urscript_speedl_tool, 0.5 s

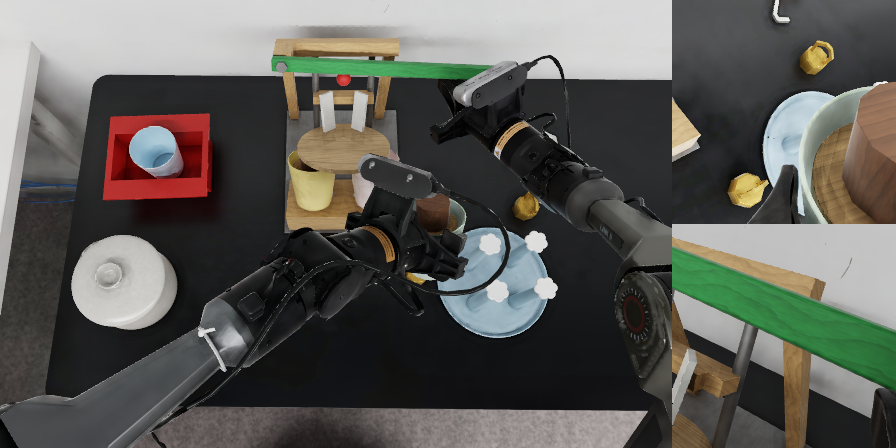R 160 654 402, -48 36 80, 86 1 52, 0. L 114 591 166, 60 71 36, 77 -40 -49, 71. Camera 859, 0 96 28, 100 0 0

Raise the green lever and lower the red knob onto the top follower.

speedl(in_tool([0.074, 0.022, 0.016, 0.00, 0.00, 0.01]), a=5) # right
rq_move(255) # right
speedl(in_tool([0.080, -0.093, -0.003, 0.35, -0.09, -0.07]), a=5) # left
rq_move(104) # left
